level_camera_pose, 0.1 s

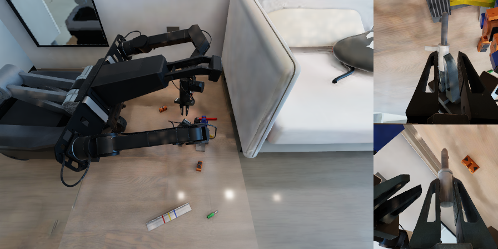R -17 828 649, 5 49 87, -57 73 -37, 13. L -7 798 694, -2 93 -36, 96 -9 -26, 19. Camera 980, 1 79 61, 100 -1 0
R496707412505549587443573463013 L498700424498593464596491474019

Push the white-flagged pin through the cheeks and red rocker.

R496707412505549587443573463000 L498699424498593464596492474019
